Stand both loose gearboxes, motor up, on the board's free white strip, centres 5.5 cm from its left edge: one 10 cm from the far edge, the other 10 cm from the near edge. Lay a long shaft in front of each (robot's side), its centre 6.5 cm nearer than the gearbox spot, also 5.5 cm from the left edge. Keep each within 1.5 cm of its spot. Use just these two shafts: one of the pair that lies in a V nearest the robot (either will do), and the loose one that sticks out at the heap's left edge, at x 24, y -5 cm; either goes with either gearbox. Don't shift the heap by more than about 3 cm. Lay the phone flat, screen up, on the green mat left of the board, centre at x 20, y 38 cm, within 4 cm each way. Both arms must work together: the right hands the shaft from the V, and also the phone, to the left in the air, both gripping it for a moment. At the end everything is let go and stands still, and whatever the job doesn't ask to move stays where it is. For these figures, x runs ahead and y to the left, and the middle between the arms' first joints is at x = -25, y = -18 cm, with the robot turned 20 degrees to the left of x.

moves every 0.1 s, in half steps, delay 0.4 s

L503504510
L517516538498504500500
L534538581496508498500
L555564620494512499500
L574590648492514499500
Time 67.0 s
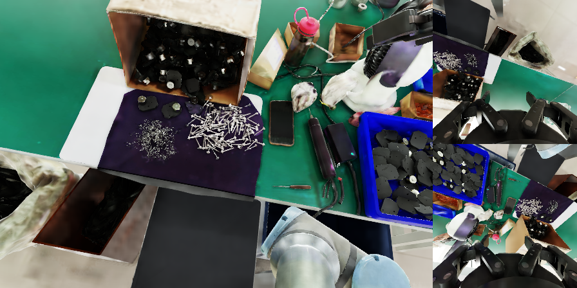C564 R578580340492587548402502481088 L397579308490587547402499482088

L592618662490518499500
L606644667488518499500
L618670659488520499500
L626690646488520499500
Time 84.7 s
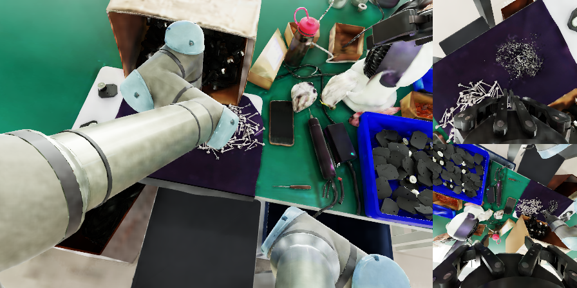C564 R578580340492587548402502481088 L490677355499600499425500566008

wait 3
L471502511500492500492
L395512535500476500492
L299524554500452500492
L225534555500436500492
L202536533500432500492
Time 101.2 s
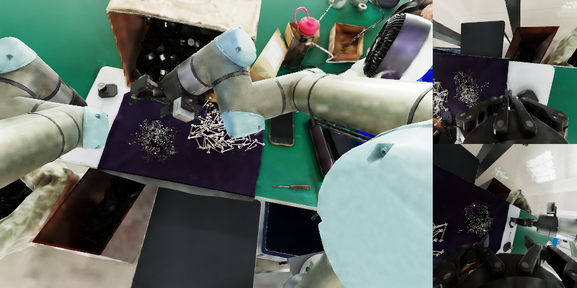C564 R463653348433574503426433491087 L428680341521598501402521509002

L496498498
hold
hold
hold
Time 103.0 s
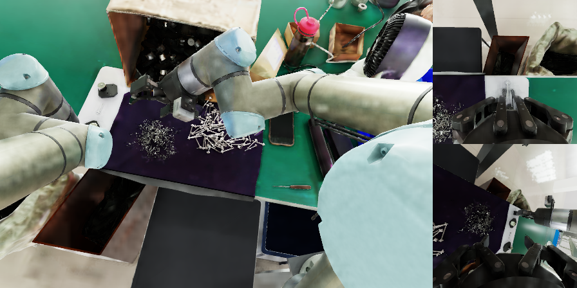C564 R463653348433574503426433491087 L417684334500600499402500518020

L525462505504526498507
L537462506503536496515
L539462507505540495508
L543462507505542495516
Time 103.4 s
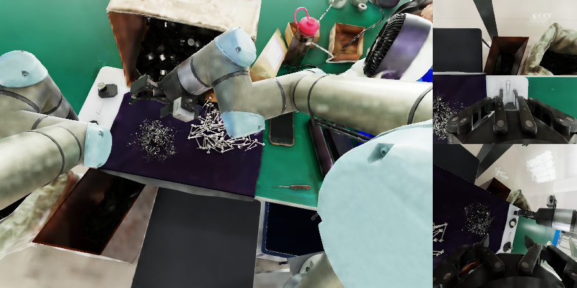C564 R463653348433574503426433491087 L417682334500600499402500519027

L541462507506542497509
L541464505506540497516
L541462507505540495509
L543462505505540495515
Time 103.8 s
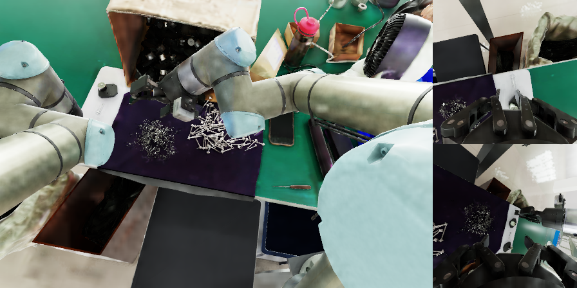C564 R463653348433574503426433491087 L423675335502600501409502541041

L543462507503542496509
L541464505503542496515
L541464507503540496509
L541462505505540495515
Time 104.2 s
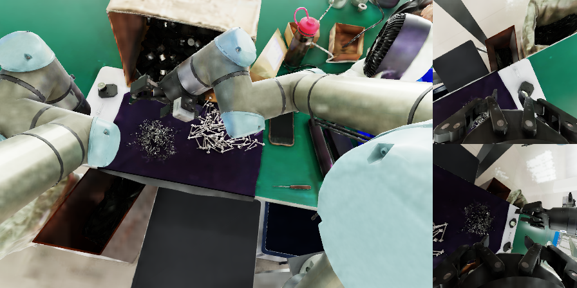C564 R463653348433574503426433491087 L431668336505600503422502563056

L543462505505540495509
L541462505505542495515
L543462507506540497509
L527474505504526498508
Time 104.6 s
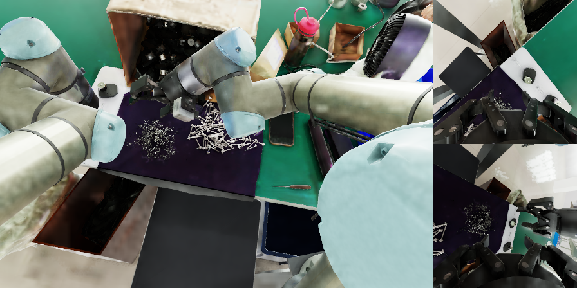C564 R463653348433574503426433491087 L439662337509600504442502581072

L512488503502510500500
hold
hold
hold
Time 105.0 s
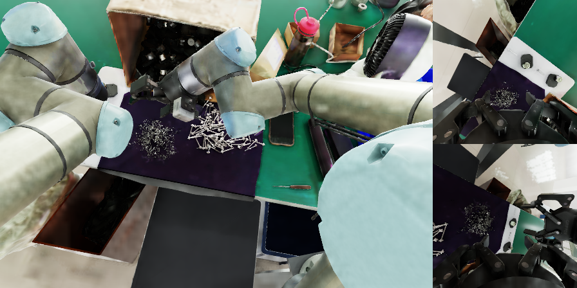C564 R463653348433574503426433491087 L446656338512599504464500593087

hold
R521510510500502496500
R581532535504508483500
R666564561506516465500
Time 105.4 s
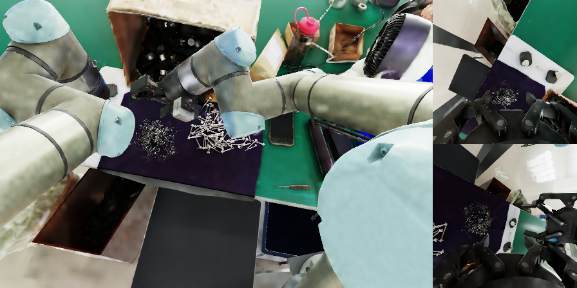C564 R463653348433574503426433491087 L447655338512599504466500594088

R746586567506522449500
R802596547501522437500
R704560520497514458500
R711552495493512457500
R730550469486510453500
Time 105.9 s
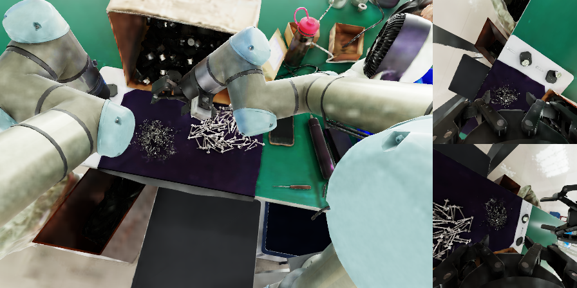C564 R482660355444583509417445495087 L447655338512599504466500594088

R700542470487508461500
R664528456484506468500
R643522451485504472500
R641520449485504472500
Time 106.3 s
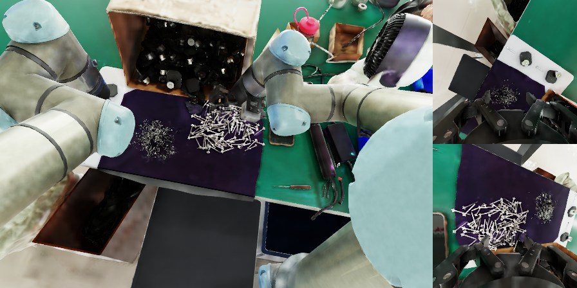C564 R525673358474596511404473505087 L447655338512599504466500594088

R561508475493500489500
R513502492
hold
hold
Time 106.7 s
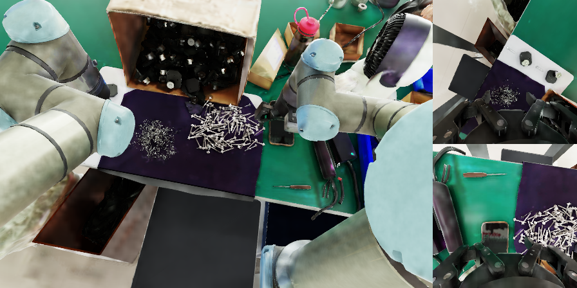C564 R559679350497600502401497510087 L447655338512599504466500594088

hold
R502512498
R502524496
R502522498
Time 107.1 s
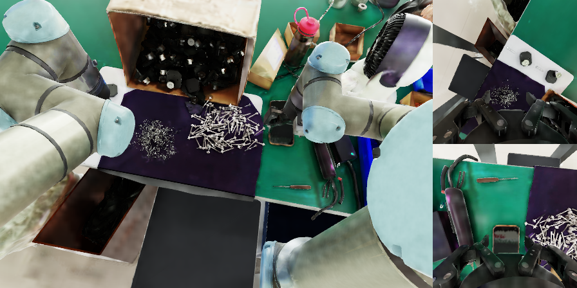C564 R563679348500600500400500510087 L447655338512599504466500594088

R500522498
R500526500
R500528500
R500522500
R500512500
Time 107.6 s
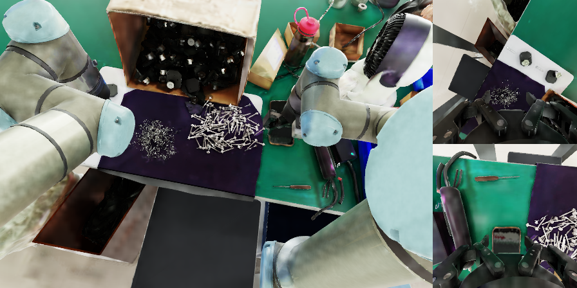C564 R563682348500600500400500510087 L447655338512599504466500594088

R500508500
R500504500
hold
R500504500500502500460
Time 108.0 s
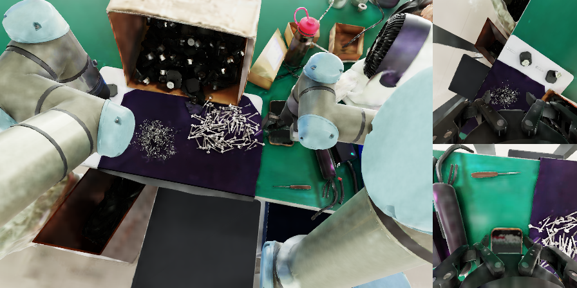C564 R563686348500600500400500510087 L447655338512599504466500594088

R500502500500502500460
R500502500500502500460
R500500500500500500460
R497478492500496500460
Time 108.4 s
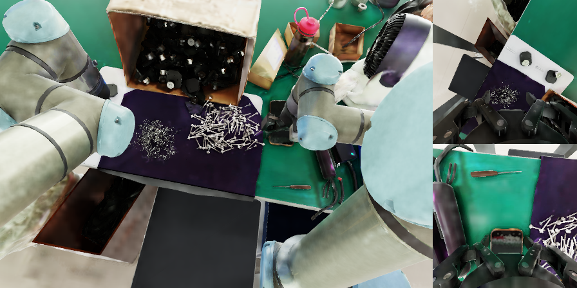C564 R563687348500600500400500510087 L447655338512599504466500594088

R494456485500494500460
R488434463500484500490
R481432446500478500490
R475426426500470500490
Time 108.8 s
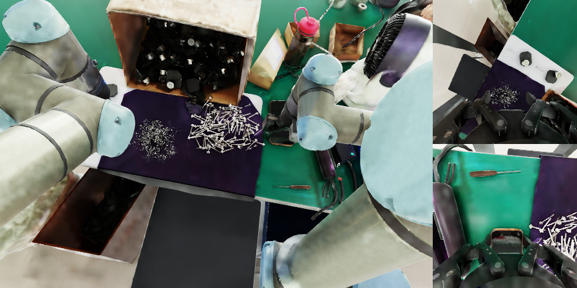C564 R563687348500600500401500510079 L447655338512599504466500594088

R472424421502466500490
R472422415502464500490
R472422415502464500490
R482452448500478500490
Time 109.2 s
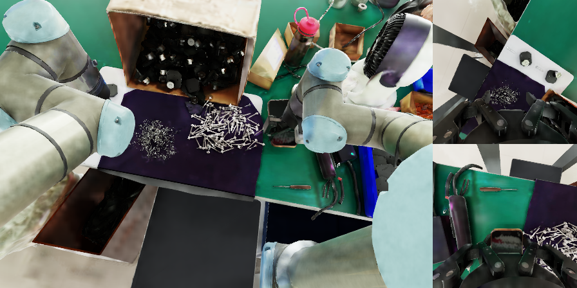C564 R561676340500600500400500500079 L447655338512599504466500594088

R491480479500490500490
hold
hold
hold
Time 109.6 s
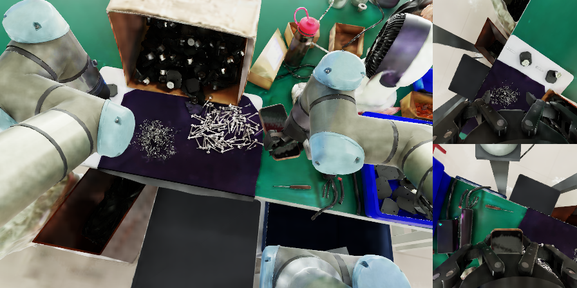C564 R556662325500600500402500478079 L447655338512599504466500594088

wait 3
R495496507500496500490
R482494518500484502490
R460490535500466502490
R435490550500448504490
R409488565503434506490
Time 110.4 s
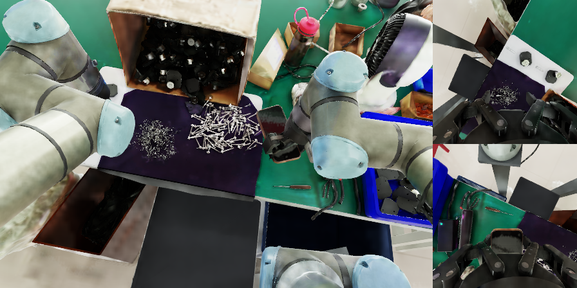C564 R555661324500600500403500475079 L447655338512599504466500594088

R385492570503422508490
R363498571503412508490
R345506565503406508490
R329514555503404508490
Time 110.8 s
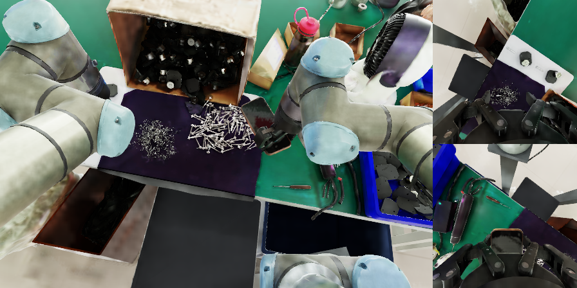C564 R547659331498600501412498453079 L447655338512599504466500594088

R320522542503404508490
R318530526503408508490
R324536511505414507490
R339538497505424507490
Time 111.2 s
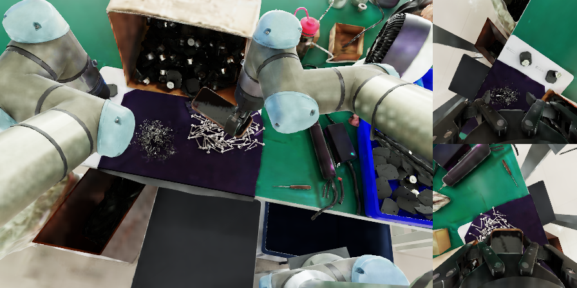C564 R521659343493600500451496413079 L447655338512599504466500594088

R364536488503436506490
R396528486500452504490
R436520489500470502490
R473510493500488502490
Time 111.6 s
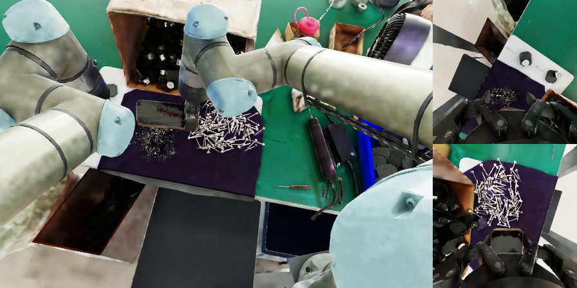C564 R488664348488599497507498400079 L447655338512599504466500594088

R494504499
hold
hold
hold
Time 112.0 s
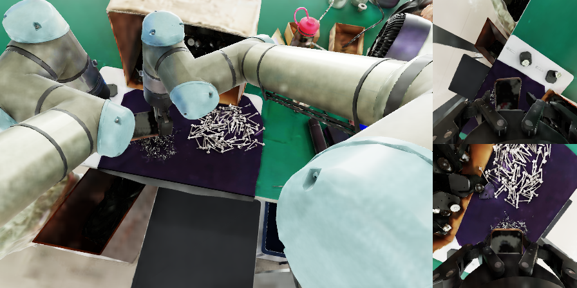C564 R470668346487599495534500406079 L447655338512599504466500594088

L502524502
L508566503
L510584501
L506556499
L500518500
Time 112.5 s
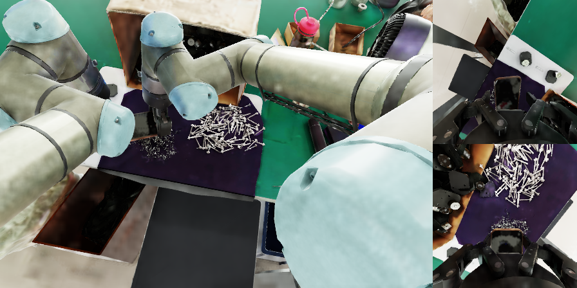C564 R470669346486599495535500406079 L447655338512599505466500594088

hold
hold
hold
hold
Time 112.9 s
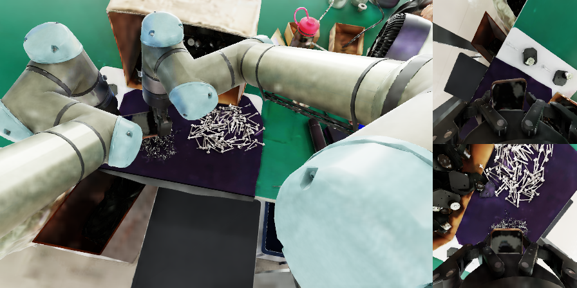C564 R470669346486599495535500406079 L448665338512599505466500594088

hold
L500500500500500500460
L500500500500500500460
L500500500500500500460
L500500500500500500460
L500500500500500500460
L500500500500500500460
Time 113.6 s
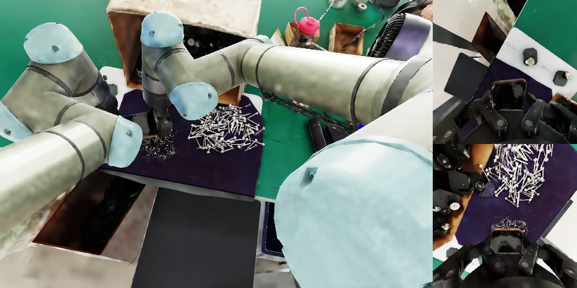C564 R470669346486599495535500406079 L448666338512599504466500594084

hold
hold
hold
hold
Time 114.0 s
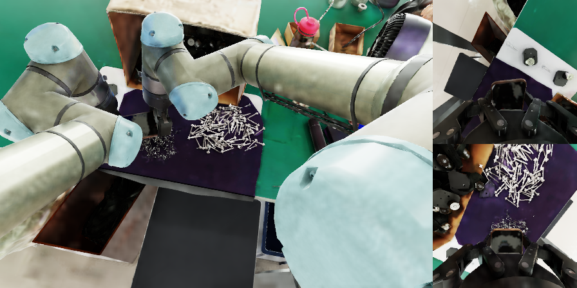C564 R470669346486599495535500406079 L448666338512599504466500594080

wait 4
R500500500500500500514
R500498500500500500509
R500496500500500500509
R502494500500500500507
R504472502
R506452503
R528422513
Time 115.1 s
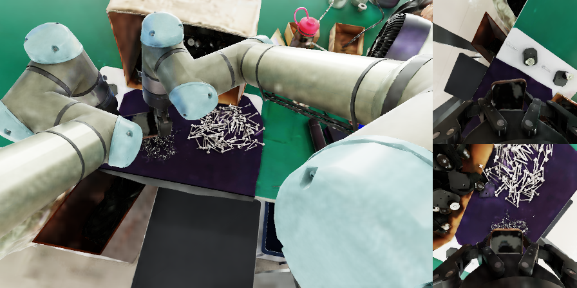C564 R470669346487599495535500406084 L448666338512599504466500594080

R551406522
R543432519
R517470508
hold
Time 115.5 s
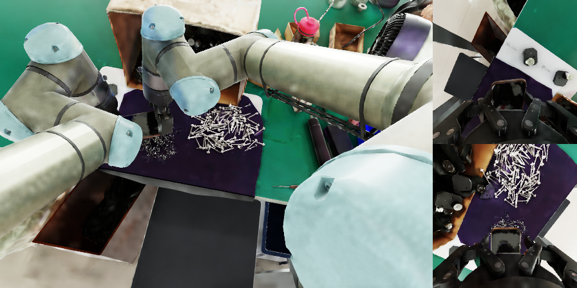C564 R471664346487599494535499406087 L448666338512599504466500594080

hold
L487504510500492498490
L448512534504470498490
L391524565505440495490
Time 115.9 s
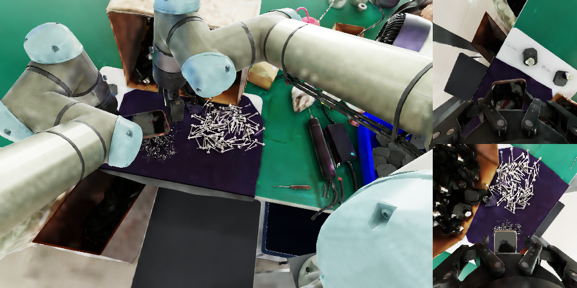C564 R477654348487599495534500406087 L448666338512599504466500594080

L335536584509414493490
L295544585509400491490
L275548569511396491490
L280544546511402491490
L312538524511420493490
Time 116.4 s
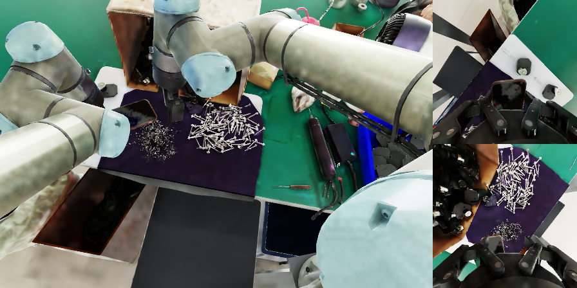C564 R477654348487599495535500406087 L435669346512599510444499583080

L376524509507448495490
L444512503502478498490
L488502501
hold
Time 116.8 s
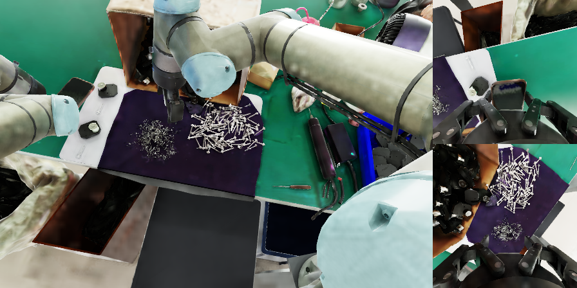C564 R477653348486599495535500406087 L396677358508597523406499533080

hold
hold
L498512500
L498524500
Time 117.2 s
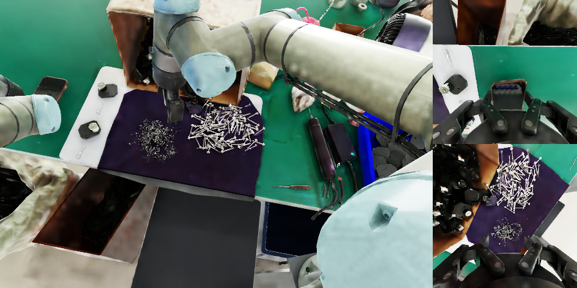C564 R477653348486599495535500406087 L384679358505596526402500518080

L498532500
L500532498
L500524498
L500518498
L500512498
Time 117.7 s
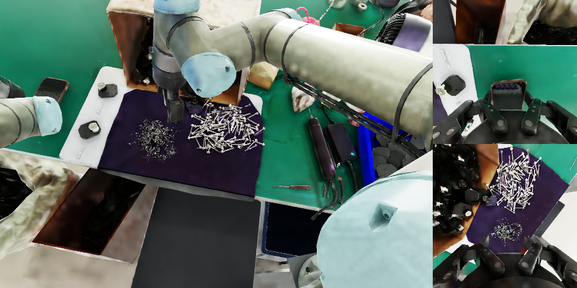C564 R477653348486599495535500406087 L384682359505596526402500518080

L500510498
L500506498500500500514
L500504498500500500508
L500504498500500500508
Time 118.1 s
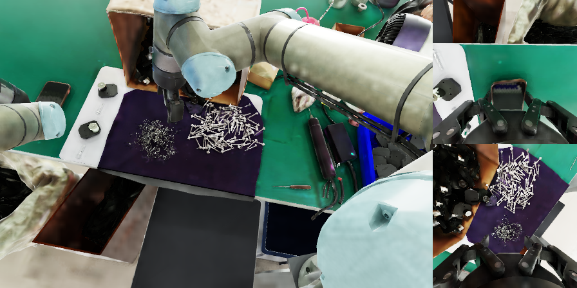C564 R477653348486599495535500406087 L384686359505596526402500518080

L500502498500500500507
L500478496
L500450496
L499418494
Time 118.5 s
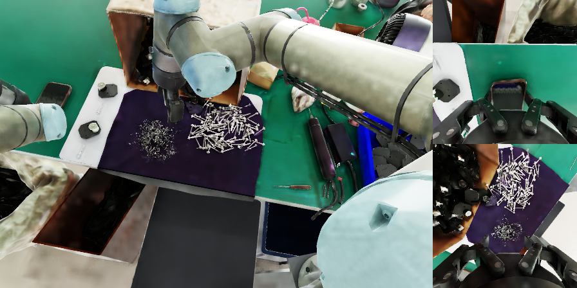C564 R477653348486599495535500406087 L384686359505596527402500518084

L497404494
L497390492
L497384490
L499422494
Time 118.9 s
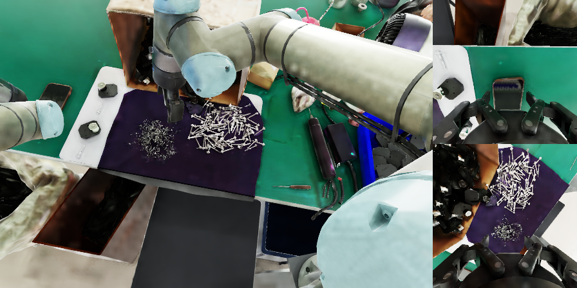C564 R477653348486599495535500406087 L384682358505596526402500518088

L500464498
hold
hold
hold
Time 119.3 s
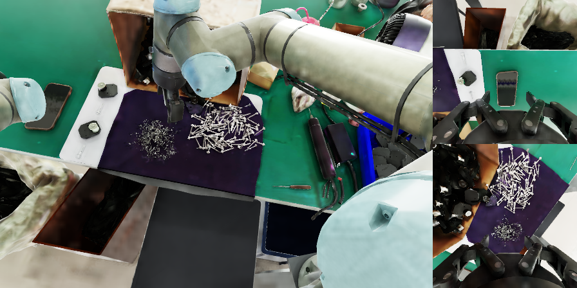C564 R477653348486599495535500406087 L384663356505596526402500518088

hold
hold
hold
hold
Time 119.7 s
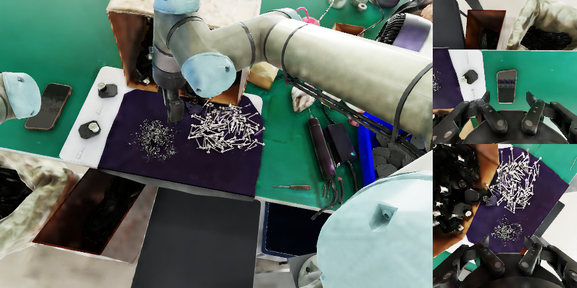C564 R477653348486599495535500406087 L383661356505596526402500518088

hold
hold
hold
hold
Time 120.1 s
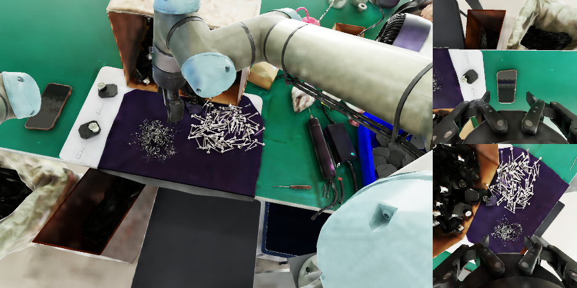C564 R477653348486599495535500406087 L384660356505596526402500518088

hold
hold
hold
hold
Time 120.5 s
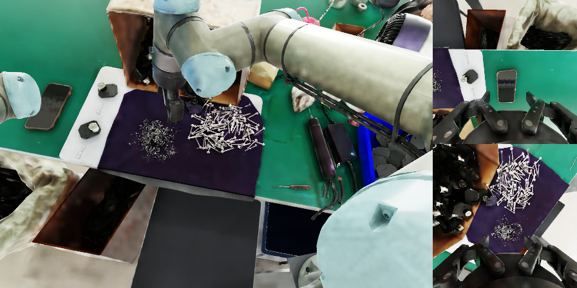C564 R477653348486599495535500406087 L384660356505596526402500518088

done
